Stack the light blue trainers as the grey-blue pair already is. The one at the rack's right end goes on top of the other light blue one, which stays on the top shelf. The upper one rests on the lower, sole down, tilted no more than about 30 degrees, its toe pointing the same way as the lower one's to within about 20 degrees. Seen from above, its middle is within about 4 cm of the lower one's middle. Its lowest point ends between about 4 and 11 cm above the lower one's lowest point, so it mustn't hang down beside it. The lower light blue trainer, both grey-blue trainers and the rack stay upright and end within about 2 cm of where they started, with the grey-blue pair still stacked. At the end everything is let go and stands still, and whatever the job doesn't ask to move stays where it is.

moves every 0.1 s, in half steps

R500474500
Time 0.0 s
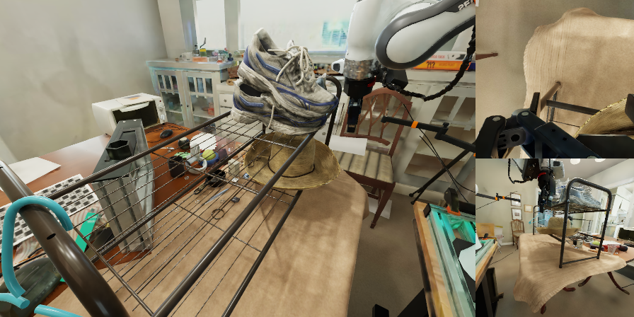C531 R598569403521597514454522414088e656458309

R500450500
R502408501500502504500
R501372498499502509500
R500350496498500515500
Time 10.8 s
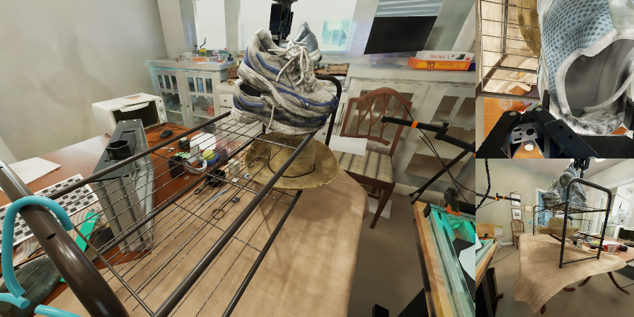C531 R533513417492600496456493411069e622467335

R499492513508510502490
R499490513508510502490
R499490513508510502490
R501490510508508502490
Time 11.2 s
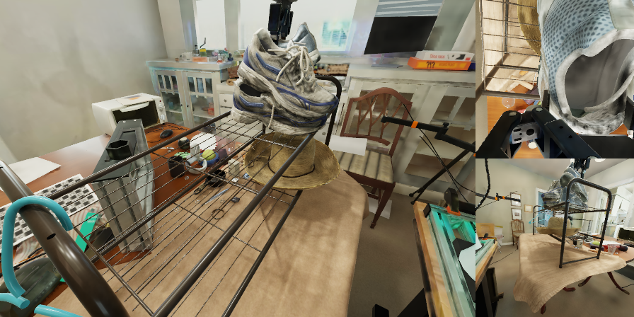C531 R532513418491600497454493411069e622467335

R504492505506504501490
R504494500
R507496497
R507498497
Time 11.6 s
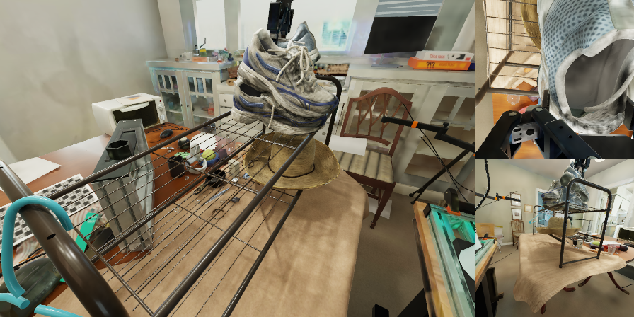C531 R533512419490600500452495412069e622467334

R504500498
hold
hold
hold
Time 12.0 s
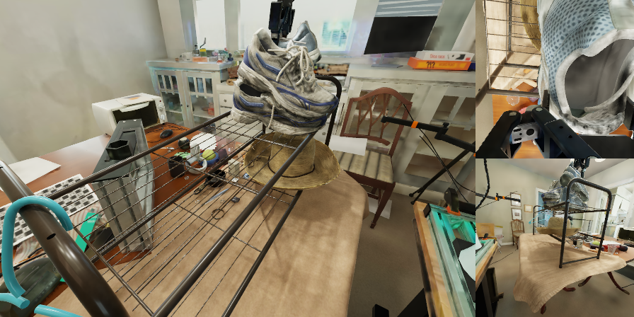C531 R533512418490600500452495412069e623466334

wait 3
R497506501
R496512500
R497516498
R498520496
R498520496
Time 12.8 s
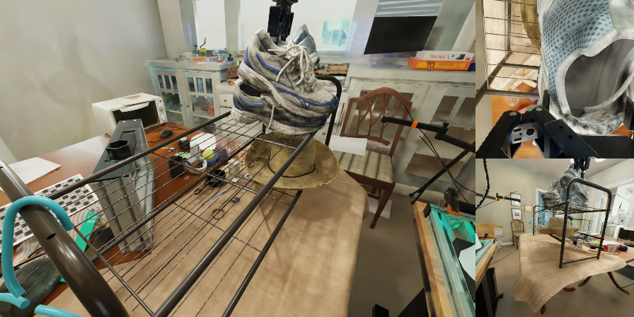C531 R532514418490600500452495412069e623466334

R499518495
R499512495
R501506494
R501502494
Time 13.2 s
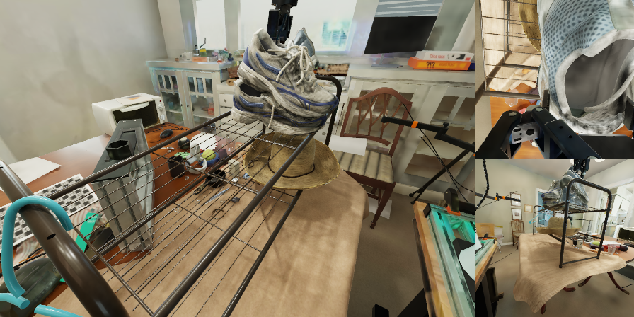C531 R532516418490600500453495412069e623466333

R502502497
R502502497
R502502497
R502502497
R502502497
R500504496
R500504496
R500504496
R500504496
R502504497
R502504497
R502504497
R502504497
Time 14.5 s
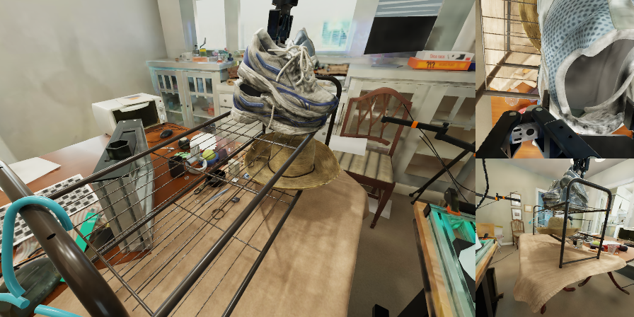C531 R532516418490599500453496412069e624466333

R502504497497500498514
R502502497497500498514
R502502497497500498514
R501500498498500499508
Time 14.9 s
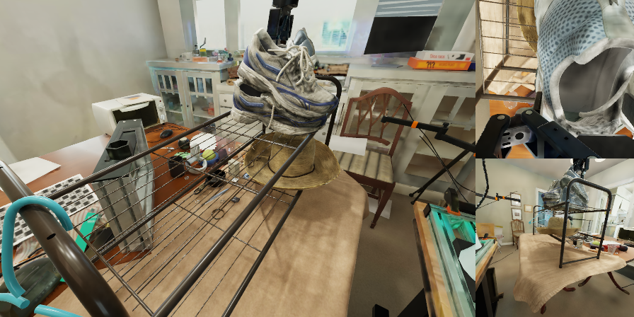C531 R532517417491600499453495412083e624466333

R498496503
R499494506
R499494506
R497494505
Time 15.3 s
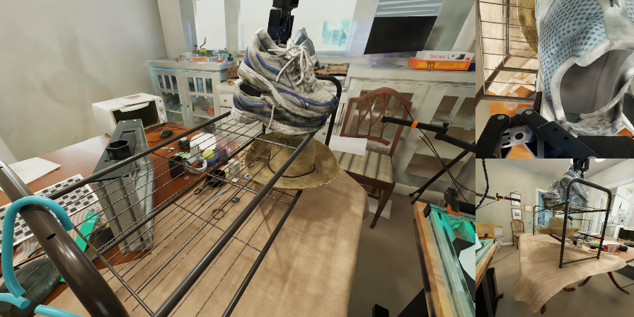C531 R533517417491600499452495412083e624466333

R495494504
R495494504
R496496502
R497484501
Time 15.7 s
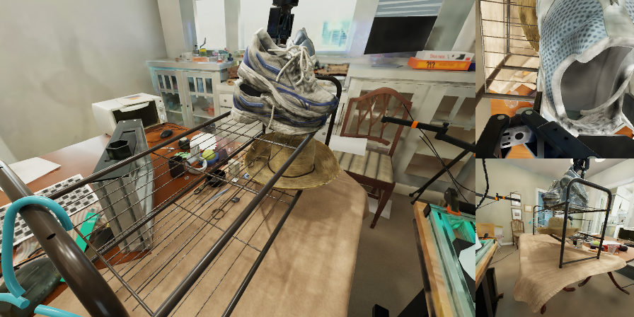C531 R533516417491600500452495412083e624466333

R499472502501498503500
R504448500501498505500
R512428500503498507500
R526418495503498507500
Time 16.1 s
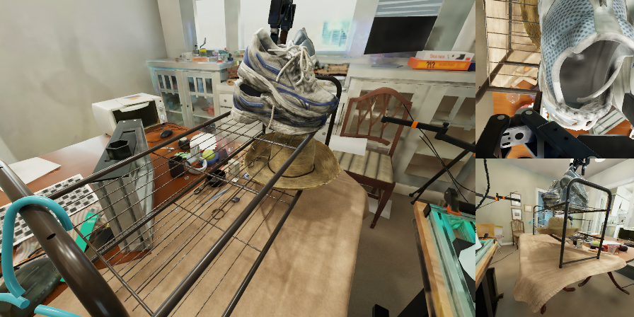C531 R533509417489599501452496412083e624465333

R537414492502498508500
R541426490502498508505
R541440490503498507505
R527466493
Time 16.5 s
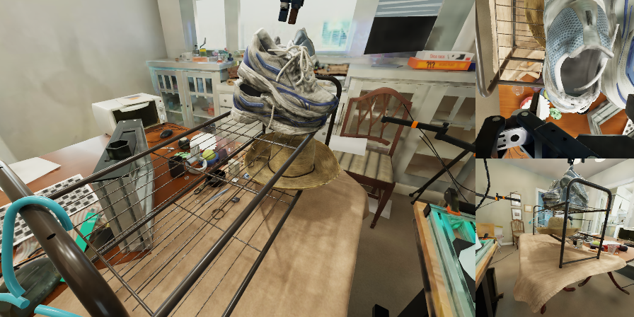C531 R538497416485599503451496413088e628464330

R516488496
R508504498
R506512501
R505512503
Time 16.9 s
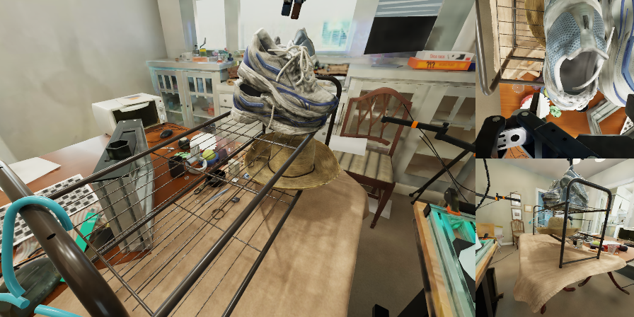C531 R539495415485599504451496413088e629463330

R505512503
R503510502
R503506502
hold
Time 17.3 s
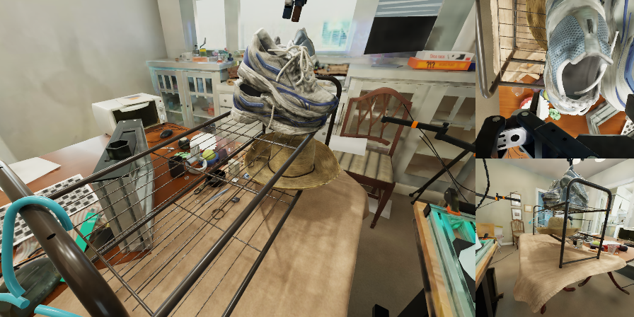C531 R540496416486599503453496412088e629463330

hold
R497496498
R497496498
hold
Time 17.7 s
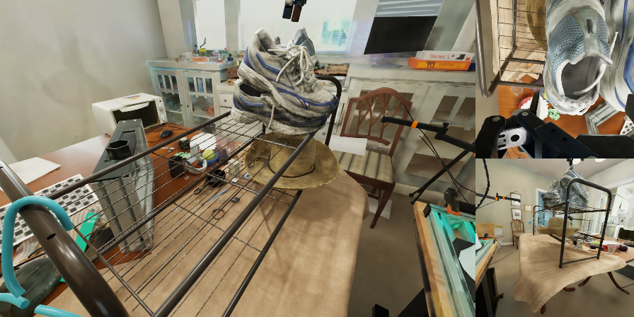C531 R540496415485599503453496412088e630463330

hold
hold
hold
hold
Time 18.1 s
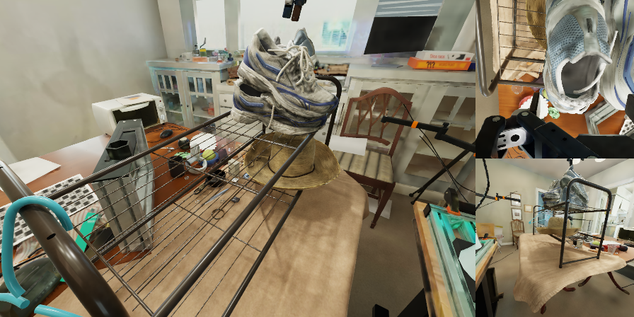C531 R540496416485599503453496412088e630463329

hold
hold
hold
hold
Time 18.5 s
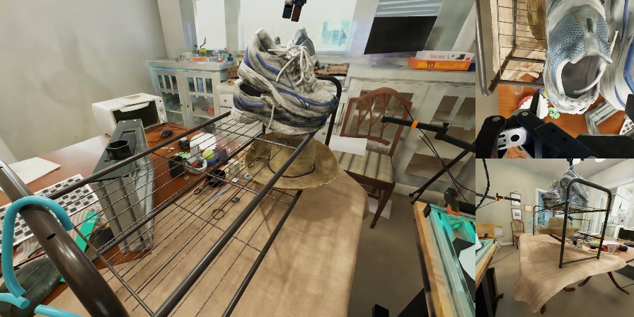C531 R540496416485599503453496412088e630463329

hold
hold
hold
hold
